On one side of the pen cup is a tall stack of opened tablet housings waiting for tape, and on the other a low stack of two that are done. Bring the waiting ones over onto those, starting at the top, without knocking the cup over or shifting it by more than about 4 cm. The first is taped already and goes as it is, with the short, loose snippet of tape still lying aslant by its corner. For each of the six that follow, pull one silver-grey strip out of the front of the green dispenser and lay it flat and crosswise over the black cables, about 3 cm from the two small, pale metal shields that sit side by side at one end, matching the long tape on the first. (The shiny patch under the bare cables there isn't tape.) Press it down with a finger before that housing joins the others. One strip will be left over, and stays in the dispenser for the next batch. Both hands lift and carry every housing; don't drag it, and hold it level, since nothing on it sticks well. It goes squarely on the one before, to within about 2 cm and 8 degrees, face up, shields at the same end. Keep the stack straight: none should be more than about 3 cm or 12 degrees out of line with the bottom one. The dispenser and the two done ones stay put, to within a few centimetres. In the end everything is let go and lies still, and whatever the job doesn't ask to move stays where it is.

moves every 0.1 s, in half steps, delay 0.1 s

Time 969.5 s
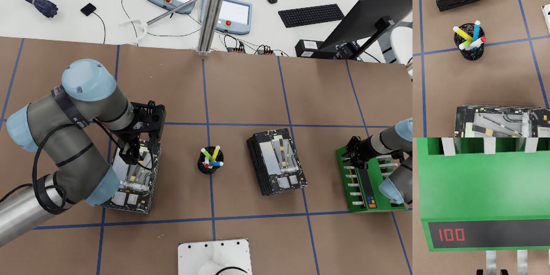C567 R684726323500600500502500400024 L484677309526597497488500401088

R512504500500500500475
R508504500500500500475
R506504500
R492504500500500498490
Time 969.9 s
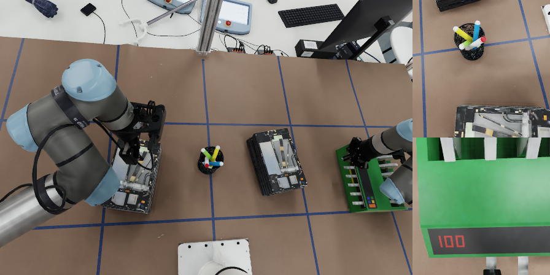C567 R685726323499600500503500400008 L484677309526597497488500401088

R478502498500500498491
R468502498500500498491
R456500498
R450500499
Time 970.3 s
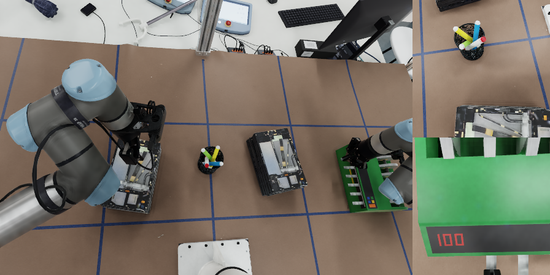C567 R684727323500600500502500400008 L484677309526597497488500401088

R448500499
R446500499
R446498499
R446498497
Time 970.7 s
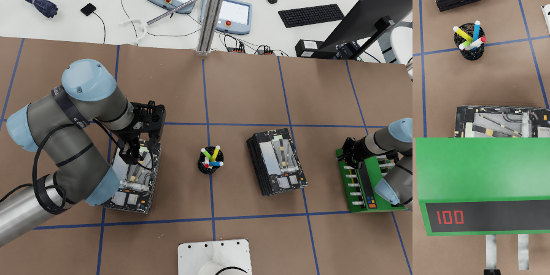C567 R678727323500600500503500400008 L484677309526597497488500401088

R446498497
R448498497
R432480495
R418460493
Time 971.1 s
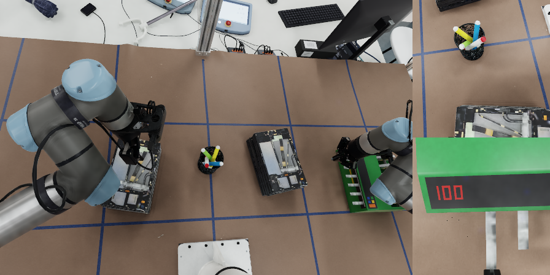C567 R673727323500600500503500400008 L484677309526597497488500401088

R402440489500484500491
R394428487500466500491
R416442489498422500491
R440458491498382500491
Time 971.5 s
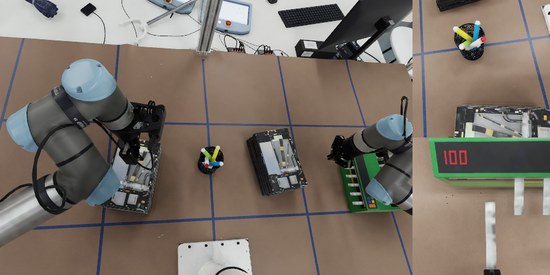C567 R662721322500600500509500400008 L484677309526597497488500401088

R464476496498350500491
R480486496500328500491
R488494498500318502491
R492496498500312502491
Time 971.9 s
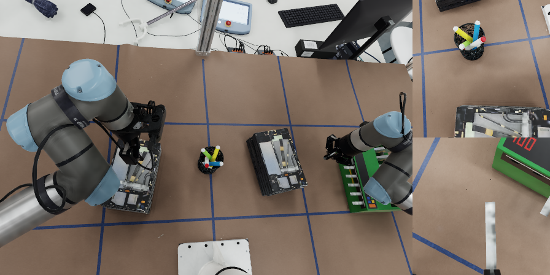C567 R657717321501600500567499426008 L484677309526597497488500401088

R494498498500308502491
R494498498500304500491
R496498498500298500491
R498500498500294500491
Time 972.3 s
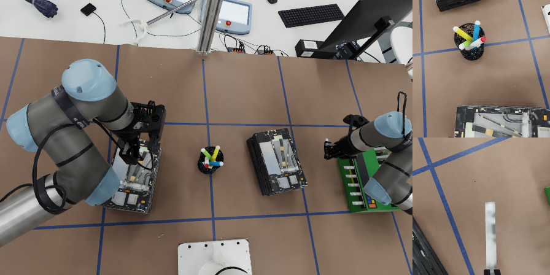C567 R657717321500600500598500480008 L484677309526597497488500401088

R498500498500336500491
R498500498500376500491
R498500498500418500491
R498500498500454500491
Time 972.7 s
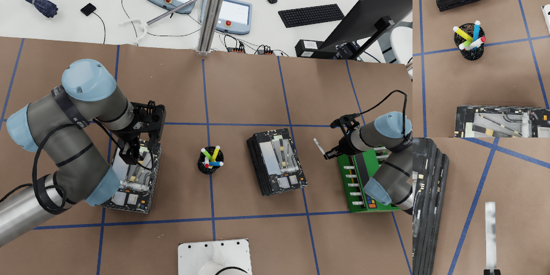C567 R657717321500600500587500549008 L484677309526597497488500401088

R498500500500478500491
R498500498500490500491
R498500498
R498500498
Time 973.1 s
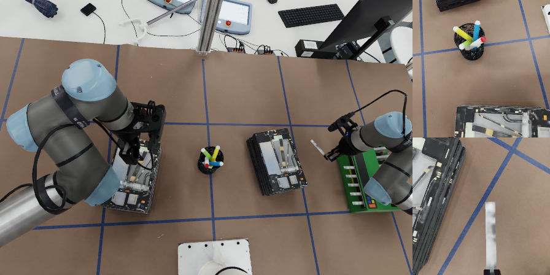C567 R657717321500600500582500557008 L484677309526597497488500401088

R498500498
R498500500
hold
hold
hold
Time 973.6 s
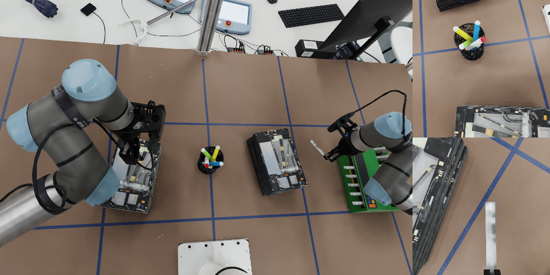C567 R656717321500600500582500557008 L484677309526597497488500401088

R496500500500496500491
R488500498500488500491
R474502496500472500491
R460504492500456500491
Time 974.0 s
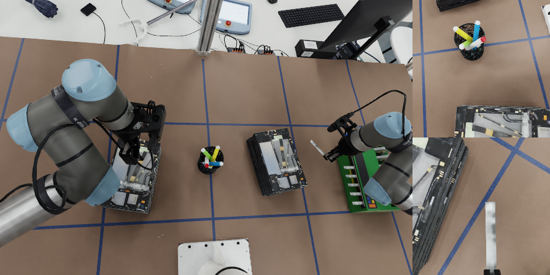C567 R656717321500600500581500558008 L484677309526597497488500401088

R446506487500438500491
R432508483500424500491
R422508477500412498491
R414508473500402498491
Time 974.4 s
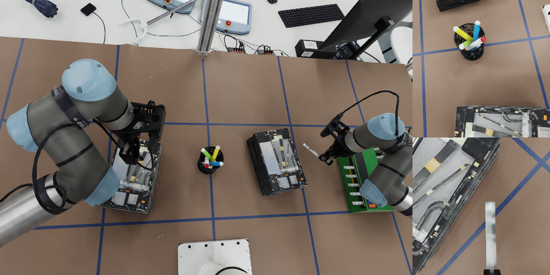C567 R650717320500600500566500575008 L484677309526597497488500401088

R410508471500398500491
R410508469500396500491
R412506467500400500491
R418506467500406500491
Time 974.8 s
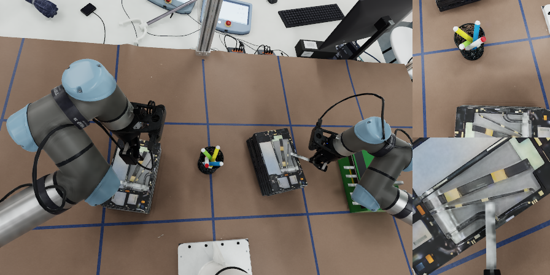C567 R639718316500600500530500595008 L484677309526597497488500401088

R426504469500416500491
R438502475500430500491
R454502481500448500491
R470500488500466500491
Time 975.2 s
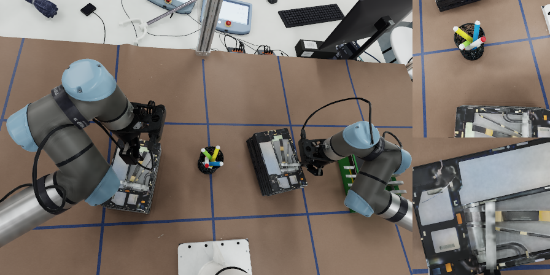C567 R630719313500600500494500600008 L484677309526597497488500401088

R484500492500480500491
R492500496500490500491
R496500498
hold
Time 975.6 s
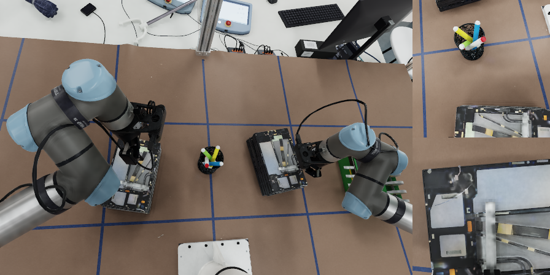C567 R628719312500600500484500599008 L484677309526597497488500401088

hold
hold
hold
hold
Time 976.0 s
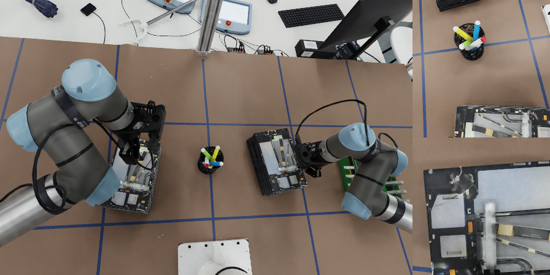C567 R627719311500600500483500599008 L484677309526597497488500401088

R500508500
R500514500
R500518500
R502520500
R502516500498500500516
R502514500498500500516
R502510500500500500516
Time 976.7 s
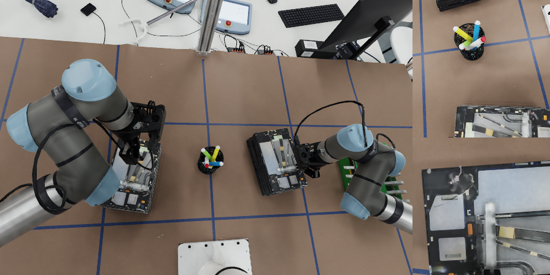C567 R627721311500600500483500598008 L484677309526597497488500401088

R502506500500500500516
R500500500500500500507
R498496502
R492496504
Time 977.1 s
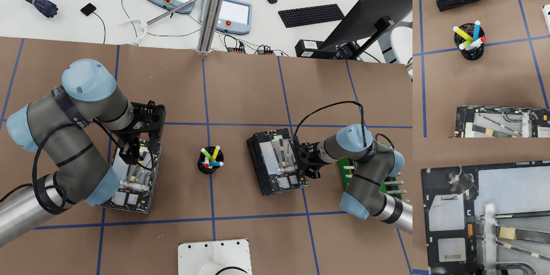C567 R627721311500600500482500598024 L484677309526597497488500401088

R484498506
R478498508
R474500510
R472502510
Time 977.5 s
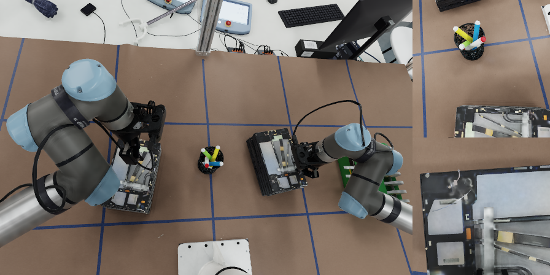C567 R625721312500600500482500598024 L484677309526597497488500401088

R472502510
R470504510
R470504510
R474504510
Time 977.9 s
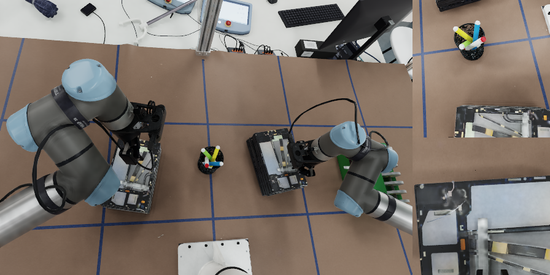C567 R622721313500600500482500598024 L484677309526597497488500401088

R482504508
R488504506
R494504502
R498504502
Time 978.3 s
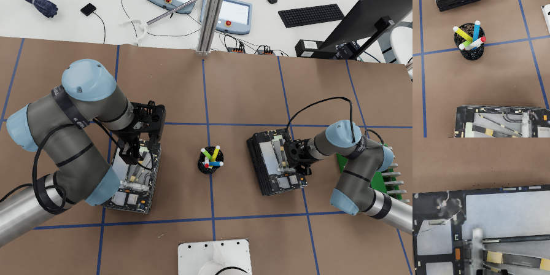C567 R619721314500600500482500598024 L484677309526597497488500401088

hold
hold
R502504500
hold
hold
R500502500
R500502500
R500502500
R500504500
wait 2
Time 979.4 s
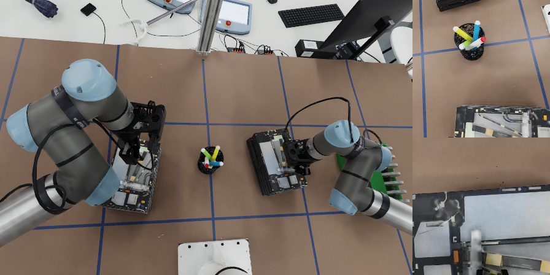C567 R619722314500600500483500598024 L484677309526597497488500401088

hold
R500500500
hold
R500498500
R502496498
R502494498
R502492498
R502494498
R508486504
R514478508
R542452528498498516500
R565430547494494530500
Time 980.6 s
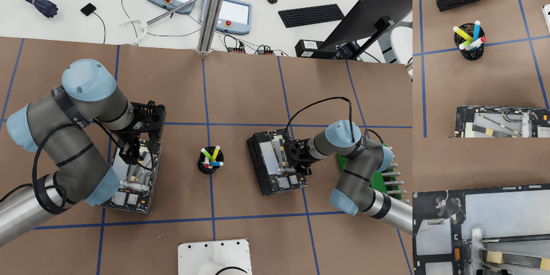C567 R620721314500600500483500598024 L484677309526597497488500401088

R587414563492492544500
R603404573489488552500
R585426557492490542500
R562446541496494530500
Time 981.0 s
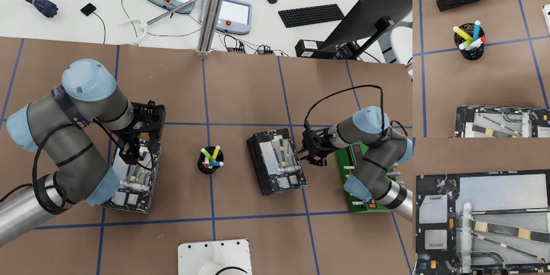C567 R630711322482598495479501598024 L484677309526597497488500401088

R536468522498496518500
R518482512500498508500
R510490506
R506494504
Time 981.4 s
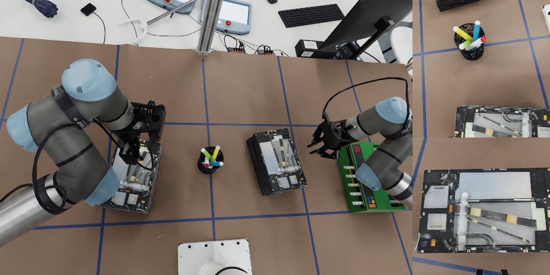C567 R634708325475597494477500597024 L484677309526597497488500401088

R502498502
hold
hold
hold
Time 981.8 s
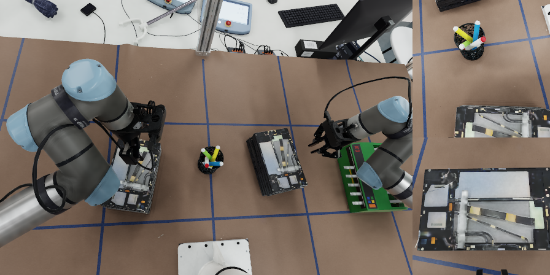C567 R635707325475597494477500597024 L484677309526597497488500401088

L510506506
L542526522500496502500
L590556545500490504500
L651586566500484504500
L717612578500478504500
L687594562500482504500
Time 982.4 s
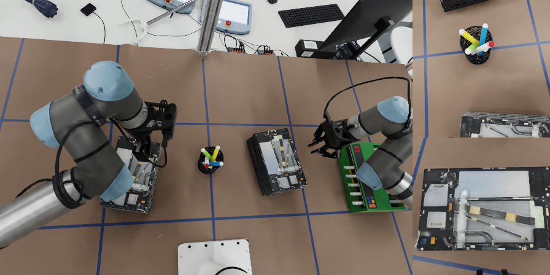C567 R635707325475597494477500597024 L496685315524597498493500400088

L733602557500478504500
L778604541500474502500
L730582529500480502500
L772580511500476500500
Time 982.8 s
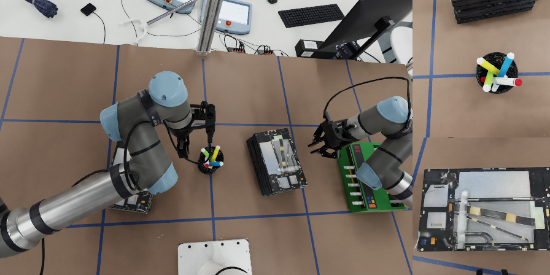C567 R635707325475597494477500597024 L521696321523597500501500400088

L704556502500482498500
L742554487500478498500
L766546469502476496500
L716534470502480496500
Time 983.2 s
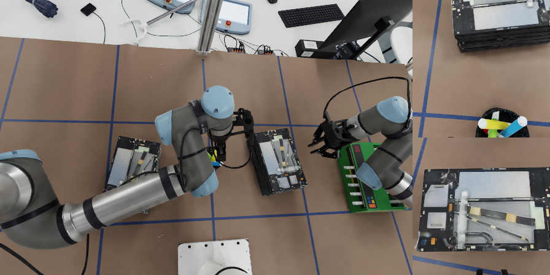C567 R635707325475597494477500597024 L553705322523597502511500401088

L724526458502480496500
L701518454500482496500
L666512458500486496500
L618506467500490496500
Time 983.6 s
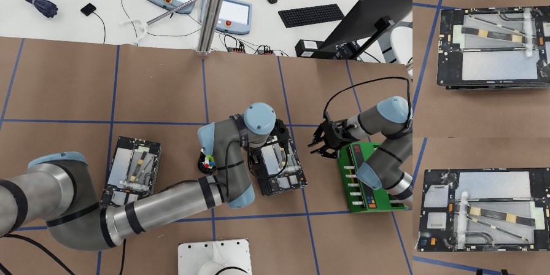C567 R635707325475597494477500597024 L576708318524597505518500402088

L574502479500494498500
L540500488
L520500494
L510500496
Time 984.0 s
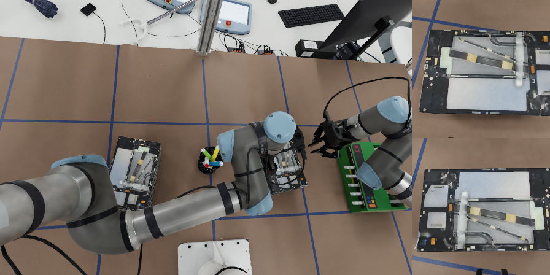C567 R635707325475597494477500597024 L587708315525597506522500402088

L506500498
L504500498
hold
hold
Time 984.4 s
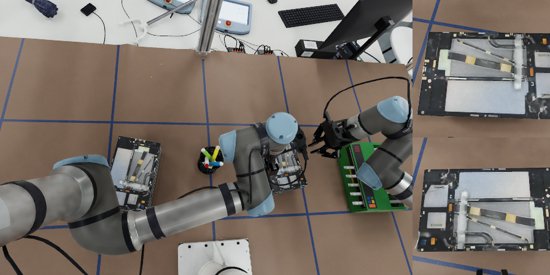C567 R635707325475597494477500597024 L588708315525597506522500402088

hold
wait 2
R500510500500500500475 L500512500
R500522500500500500475 L500524500
R500532500500500500475 L500536500
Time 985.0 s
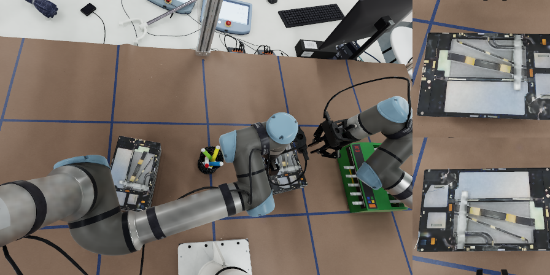C567 R635707325475597494477500597024 L588709315525597506522500402088

R500542498 L500544500
R500546498498502500490 L500550500
R498548498 L500552500
R500542498 L500546500
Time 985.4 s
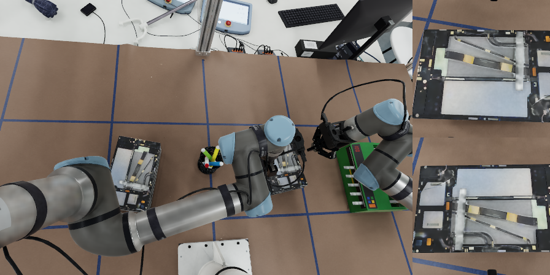C567 R635711325475597495477500597000 L589713315525597506522500402088

R498542498 L498546500
R498542500 L498546500
R496544500 L498548500
R496544500 L500550500
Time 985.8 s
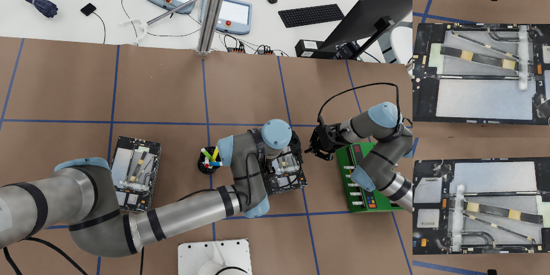C567 R635716325475597494478500598000 L589718315525597506522500402088

R496546498 L500552500
R496542498 L500548500
R494538498 L500544500
R494536498 L502540500
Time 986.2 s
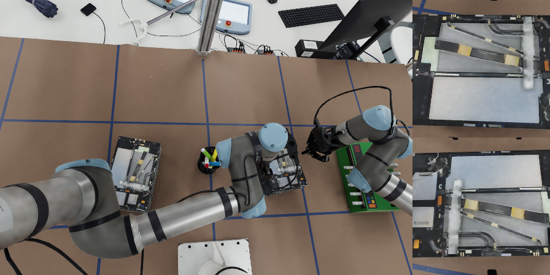C567 R634721325475597494478500598000 L589724315525597506522500402088

R488528496 L508530502
R482522496 L514520502
R482514496 L516510502
R484508496 L514504502
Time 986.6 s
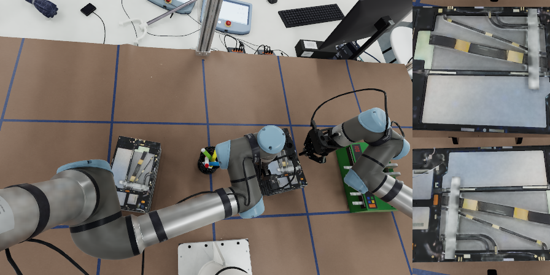C567 R633725325475597494478500598000 L590728315525597506522500402088

R488504496 L512500502
R490502498 L510498502
R492500498 L508498502
R492498498 L506496502
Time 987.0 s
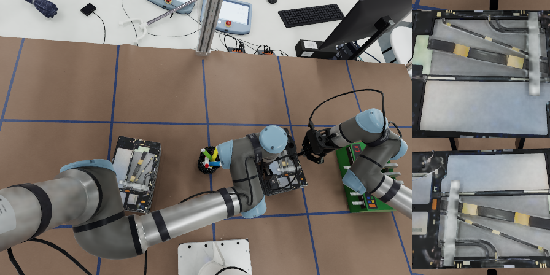C567 R632725325475597494478500598000 L591728315525597506522500402088

R494496498 L506496500
R492496498 L506494500
R492492496 L506492500
R490490496 L506488500
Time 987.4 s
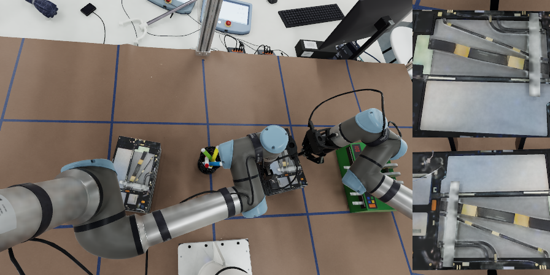C567 R632725325475597494479500598000 L592728315525597506522500402088

R490484496 L506482500
R490480496 L506478500
R484470496 L500466500
R478464496 L494458500
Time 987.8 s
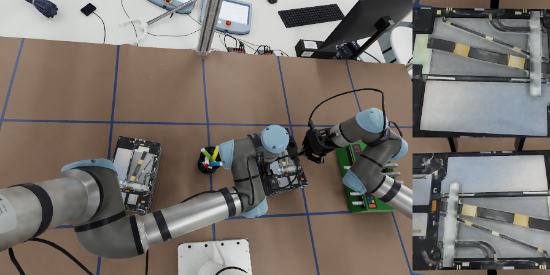C567 R632724324476597494479500598000 L591727315524597505522500402088

R462454492500500502500 L476448500
R446446489 L460442498500504498500
R426434485500504504500 L440432497
R410426483 L422424495500506498500
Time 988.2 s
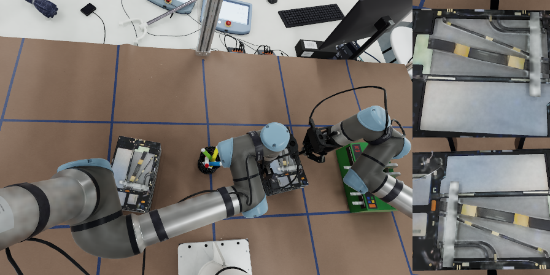C567 R628718324476597494479500598000 L588722315524597505521500402088

R394418477500506502500 L406416493500508498500
R382412475500506502500 L394410491500508498500
R374410473500506502500 L386406491500508498500
R370408471500508502500 L382404491500510498500
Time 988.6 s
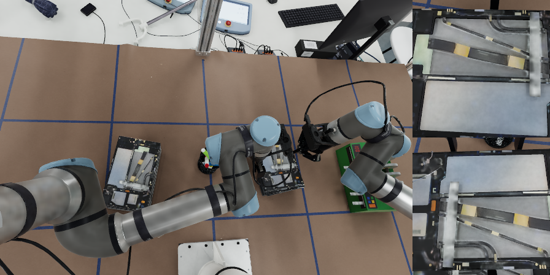C567 R618710322475597495482500598000 L578714314524597504519500402088

R368406471500508502500 L380404489500510498500
R366406469500508502500 L378404489502510498500
R374412471500506502500 L386410489502508498500
R382418471500506502500 L394414489502508498500
